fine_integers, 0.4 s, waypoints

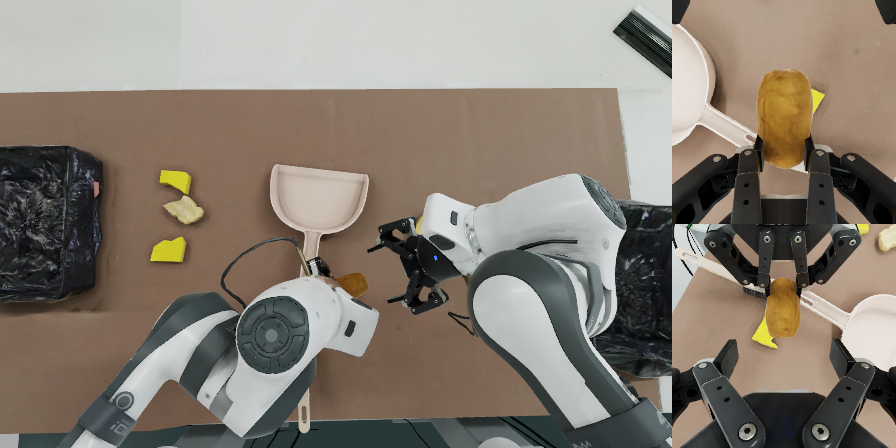R 470 -78 231, -22 58 -78, 94 34 0, 88. L 440 -1 176, 7 -19 -98, -94 -35 0, 35. Camera 465 15 866, 15 -3 -99, -2 -100 3
46964,-7813,23069,-14602,-20852,-5025,8759,44035,-97,17594,24738,-17194,2579,3542

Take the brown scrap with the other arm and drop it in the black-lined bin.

46322,-5967,20600,-14618,-20853,-5027,8760,43972,-125,17592,24725,-17233,2561,0
